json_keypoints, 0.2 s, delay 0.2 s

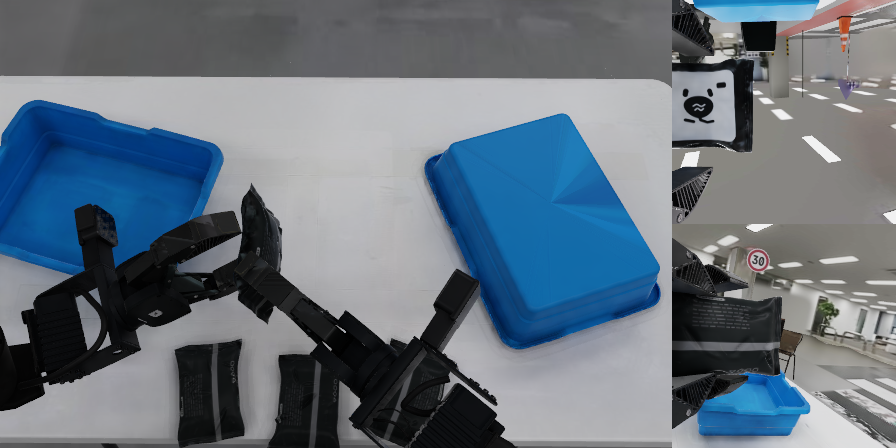R 392 74 226, 63 77 -10, 12 -22 -97, 68. L 432 73 234, 42 -87 26, -11 23 97, 96. Camera 129 -21 845, 46 2 -89, 5 -100 0
{"right": {"points": [316.3, -18.5, 237.8, 386.9, 83.6, 268.3, 397.1, 64.0, 182.9]}, "left": {"points": [382.1, 177.5, 203.3, 425.8, 86.7, 290.6, 438.9, 59.4, 178.3]}}

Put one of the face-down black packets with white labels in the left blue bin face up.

{"right": {"points": [317.8, -14.3, 240.1, 391.4, 82.9, 252.0, 396.9, 72.3, 205.1]}, "left": {"points": [382.2, 174.1, 204.0, 425.8, 83.3, 291.3, 438.8, 56.0, 179.3]}}
